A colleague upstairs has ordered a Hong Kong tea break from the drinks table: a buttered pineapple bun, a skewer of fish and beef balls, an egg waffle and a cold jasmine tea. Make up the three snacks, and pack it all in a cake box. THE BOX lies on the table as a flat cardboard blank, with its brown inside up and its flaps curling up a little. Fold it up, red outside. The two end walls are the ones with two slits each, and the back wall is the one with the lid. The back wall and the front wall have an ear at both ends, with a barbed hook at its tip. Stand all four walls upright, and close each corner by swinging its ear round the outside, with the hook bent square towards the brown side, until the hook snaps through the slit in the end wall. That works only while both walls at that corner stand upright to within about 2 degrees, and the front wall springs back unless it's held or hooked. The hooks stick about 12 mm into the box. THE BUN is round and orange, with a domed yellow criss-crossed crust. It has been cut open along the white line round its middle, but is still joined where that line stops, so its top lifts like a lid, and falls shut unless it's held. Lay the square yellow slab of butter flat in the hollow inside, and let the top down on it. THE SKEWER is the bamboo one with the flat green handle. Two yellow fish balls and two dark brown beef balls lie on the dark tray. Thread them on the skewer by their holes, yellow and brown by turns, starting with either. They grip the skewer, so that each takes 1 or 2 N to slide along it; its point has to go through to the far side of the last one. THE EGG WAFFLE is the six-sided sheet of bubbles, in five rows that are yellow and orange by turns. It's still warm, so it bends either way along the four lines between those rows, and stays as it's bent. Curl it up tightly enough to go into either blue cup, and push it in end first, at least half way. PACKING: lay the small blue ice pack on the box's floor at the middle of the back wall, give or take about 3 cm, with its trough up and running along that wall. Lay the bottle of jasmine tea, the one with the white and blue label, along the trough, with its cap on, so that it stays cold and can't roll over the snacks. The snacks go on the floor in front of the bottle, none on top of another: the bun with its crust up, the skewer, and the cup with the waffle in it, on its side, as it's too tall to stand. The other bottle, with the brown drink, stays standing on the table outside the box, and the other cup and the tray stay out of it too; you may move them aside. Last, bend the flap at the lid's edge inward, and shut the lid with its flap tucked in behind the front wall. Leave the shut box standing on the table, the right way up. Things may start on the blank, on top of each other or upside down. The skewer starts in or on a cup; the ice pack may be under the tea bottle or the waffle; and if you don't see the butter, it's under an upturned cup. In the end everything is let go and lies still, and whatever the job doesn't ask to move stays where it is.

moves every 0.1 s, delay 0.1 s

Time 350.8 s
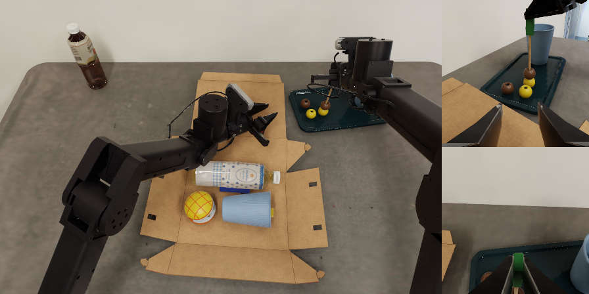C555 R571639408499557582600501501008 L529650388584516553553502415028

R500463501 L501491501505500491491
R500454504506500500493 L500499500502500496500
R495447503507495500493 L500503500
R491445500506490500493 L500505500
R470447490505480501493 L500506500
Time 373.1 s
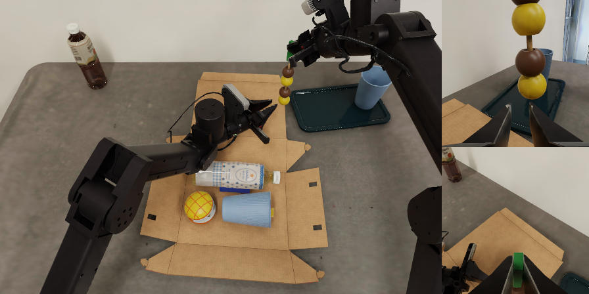C555 R535607391447559561577504564008 L530647388585504553553502415016

R498489504505499501493
R498488504506499501493
R498488504506498500493
R498490503505499500493
R498492502503499501493
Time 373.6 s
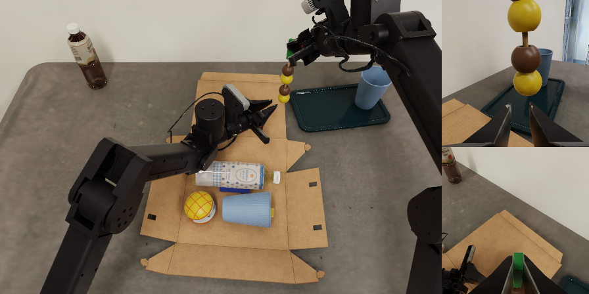C555 R535606391446558562577503564008 L530647388585504553553501415016

R499496501
R499498500
hold
hold
hold
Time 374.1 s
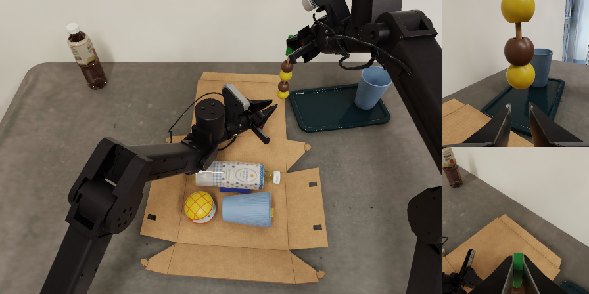C555 R534604392446556563576502565008 L530647388585504553553501415016

hold
L509500505
L518501510
L523501513
L522501514
R500504500 L512500510
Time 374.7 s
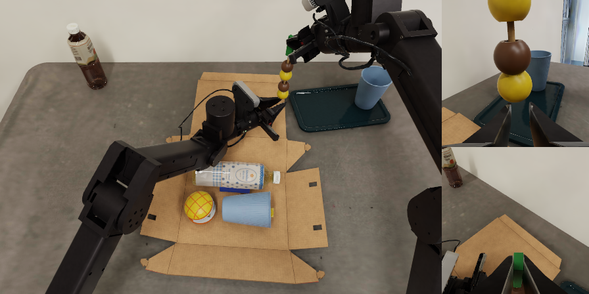C555 R534604392445556563576502565008 L536647391586503552552502414016

R500508500 L503501505
R500511500 L499499503
R500512500 L499497503
R500511501 L499495503
R500511501 L499493502
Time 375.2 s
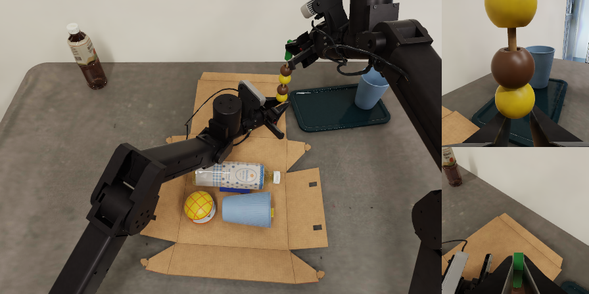C555 R534607392445555563576501565008 L539649393585506553553501415016

R501510500 L500492501
R502509500 L501492500
R502508500 L501493499
R502509499497501499493 L501495499
R502509499497501499493 L501495499
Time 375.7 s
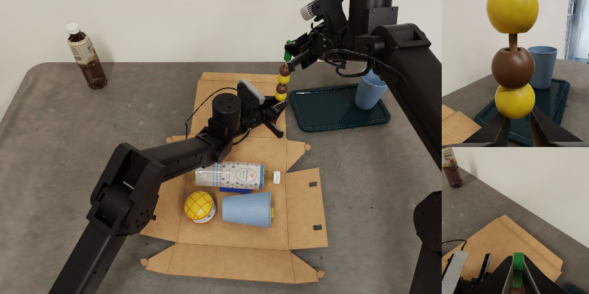C555 R534607392444553564576500565008 L538649394584505553554501416016

R502509500497501499493 L501496499
R502508500497501499493 L501496499
R502508499 L501497499
R501506499 L501498499
R501504499 L500498500
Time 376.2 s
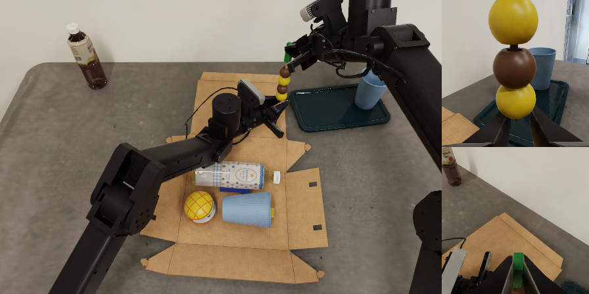C555 R534609392445555563576501565008 L539648393585505553553501415016

R500502500
hold
hold
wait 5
R500498499 L499502501
R500495499 L499505501
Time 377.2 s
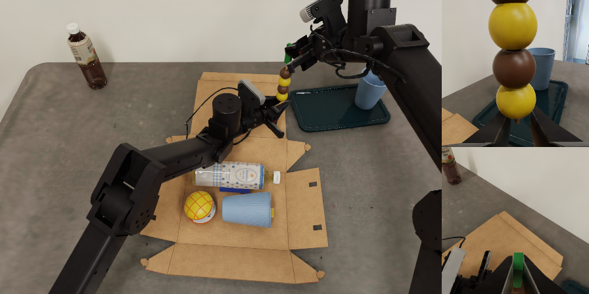C555 R534609392445555563576501565008 L539648393585505553553501415016

R500496500 L481507489
R499497500 L462510477
R500494502 L458505478498500503500
R500490503505500500493 L463499484498501504500
R499475498502502503493 L458509477495503508500
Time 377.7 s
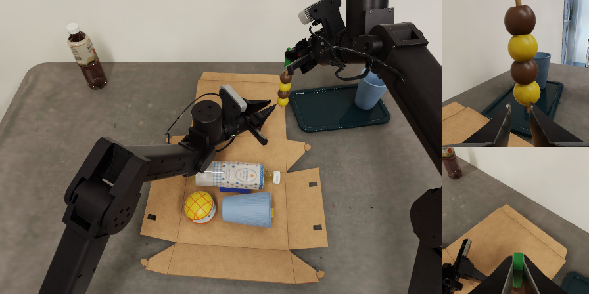C555 R534611391446559560576504564008 L527643387585501553553503415016

R498460493499504506493 L449521469492505510500
R496465469492507511493 L440524466491505512500
R493483447485510514493 L437522465491506512500
R492493433479513517493 L438522463491507513494
R491489432479516519493 L438524461490508514494
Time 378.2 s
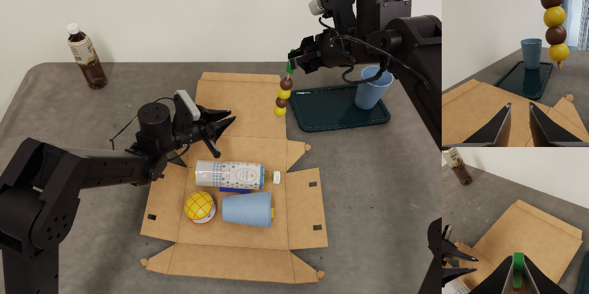C555 R534604380446561558581519556008 L504641375587511548548506413016

R493490433477519520493 L438525460488508515495
R493492433475521520493 L438525459488508515500
R494495434473523520493 L438527457488508514500
R494497435472524519493 L439528455487509513500
R494504438472525518493 L442530455487508512500
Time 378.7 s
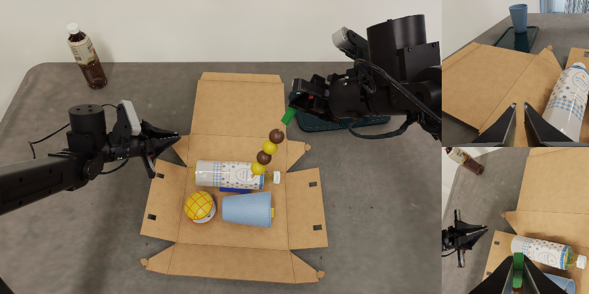C555 R530602343443567547579560509008 L471643359586533538537510408007

R494510440472525517493 L444531455487508510500
R495520445472526516493 L451541458489508509493
R496527450472527515493 L456550459489508508493
R497539461472528514493 L476559467489507506500
R497548470473529514493 L490560475491506505500
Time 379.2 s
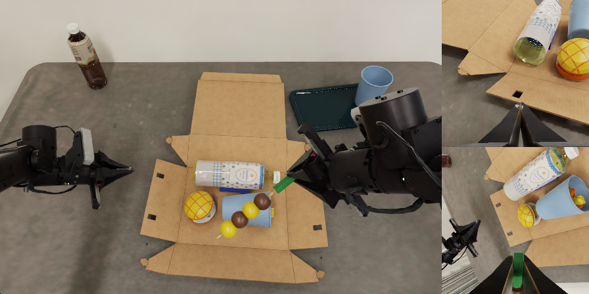C555 R527614315443574534556566450008 L446658346582551527528507404000

R497556485475530512493 L508551482492505503500
R497557494477529512493 L516541484492503501500
R497559501479527510493 L514523487493502499500
R496559504481526509493 L506513487492500499500
R495553509485522508493 L502508487492499498500
